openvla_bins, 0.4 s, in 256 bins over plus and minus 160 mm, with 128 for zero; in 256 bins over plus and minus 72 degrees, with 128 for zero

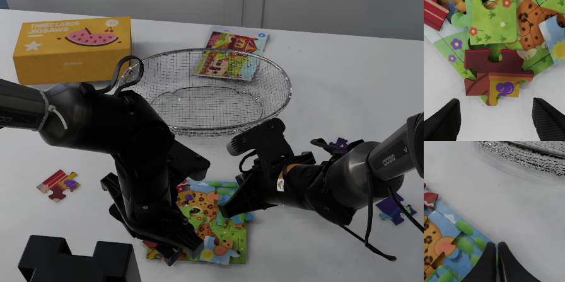R 52 62 738, -43 3 90, 81 -44 39, 3. L -78 139 650, 0 68 73, 76 47 -44, 62. Camera 616, 0 -67 -74

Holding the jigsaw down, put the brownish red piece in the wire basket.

129 136 134 128 128 128 6 128 135 135 128 128 128 159
